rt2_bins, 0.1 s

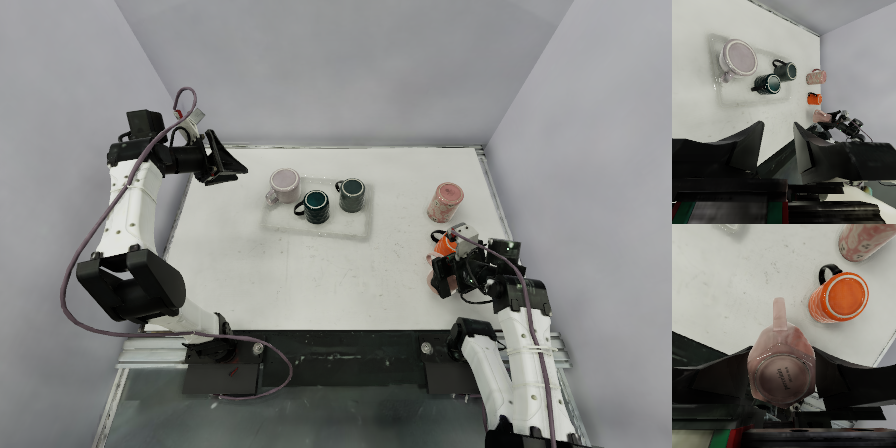R 166 -283 128, 58 28 -77, 41 -91 -2, 81. L 377 261 300, 56 -64 -53, -14 -70 70, 46. Camera -112 12 858, 51 0 -86, 0 -100 0

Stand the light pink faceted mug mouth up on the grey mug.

0 129 130 130 135 128 126 63 129 121 132 124 128 131 114
